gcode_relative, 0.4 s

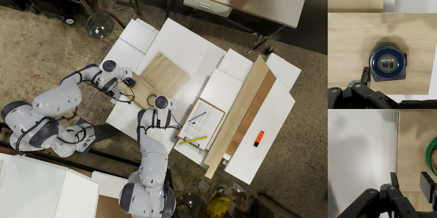R 477 -122 151, 0 -1 -100, 12 99 -1, 34. L 499 213 133, 0 0 -100, 10 99 0, 88. Camera 412 -169 1309, 5 3 -100, 52 -85 0

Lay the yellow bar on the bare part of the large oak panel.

T1 G91 G1 X-12.0 Y-47.2 Z30.2 A0.0 B0.0 C-6.2 S33.2
T2 G91 G1 X-17.4 Y21.8 Z20.1 A0.0 B-0.1 C1.0 S87.8
